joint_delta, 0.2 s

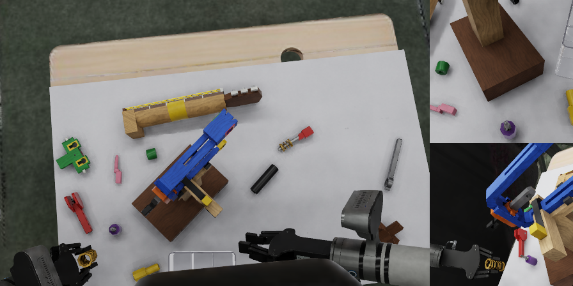R joints -26 96 -124 -97 103 52 -51, 129 -42 211, 22 87 -45, 41 -50 -76, 22. L joints 27 -89 113 91 100 47 -77, 133 258 94, 24 -44 -86, -96 -25 -14, 26. Camera 147 14 1018, 19 -2 -98, -11 -99 0

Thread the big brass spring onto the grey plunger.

R500500500500500500500499 L520519503589548484500474
